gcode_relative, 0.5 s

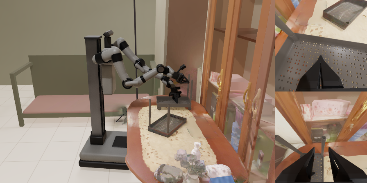R 707 -184 254, 90 10 -43, 11 -99 0, 40. L 638 -138 50, 21 -73 -65, -96 -27 -1, 0. Base. Camera 507 -2061 842, -10 93 -34, 99 11 0

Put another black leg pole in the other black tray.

T1 G91 G1 X25.2 Y-4.7 Z-9.0 A0.2 B0.2 C0.1 S40.4
T2 G91 G1 X0.0 Y-0.4 Z0.6
